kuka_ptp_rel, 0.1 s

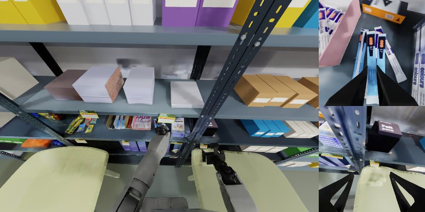R joints 32 -9 -4 118 0 -35 0, 413 -296 114, 79 -8 -61, 2 -99 16, 89. L joints 11 -1 -24 -71 36 28 -41, 645 46 20, 66 12 -74, 23 -97 5, 21. Torso joints -65. Base. Camera 157 60 842, 69 -1 -73, 0 -100 1

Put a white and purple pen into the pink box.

R: GRIP(90.0)
L: GRIP(15.5)
